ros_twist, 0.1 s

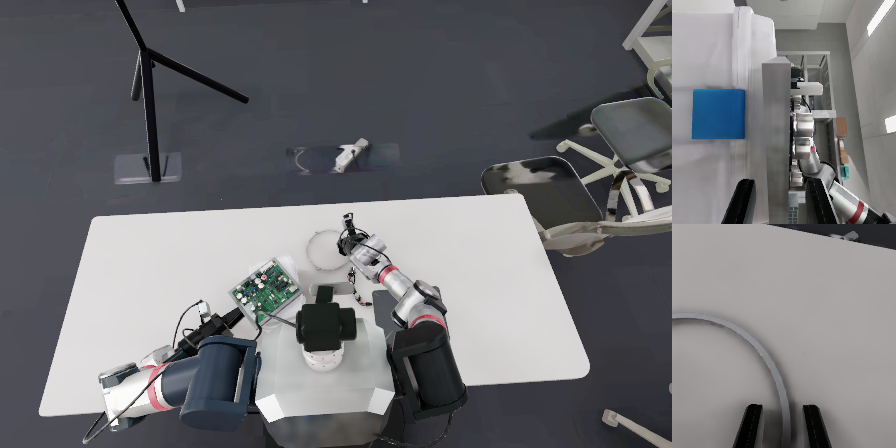R 536 -102 17, 60 17 -78, 27 -96 0, 25. L 233 275 151, 61 -80 0, 0 0 100, 32. Camera -134 -23 1327, 50 -2 -87, -6 -100 -1

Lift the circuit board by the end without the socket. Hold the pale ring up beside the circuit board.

right_twist: {linear: {x: 0.002, y: 0.006, z: 0.005}, angular: {x: 0.00, y: 0.00, z: 0.00}}
right_gripper: {position: 0.023}
left_twist: {linear: {x: 0.002, y: -0.044, z: -0.001}, angular: {x: 0.00, y: 0.00, z: 0.00}}
left_gripper: {position: 0.033}
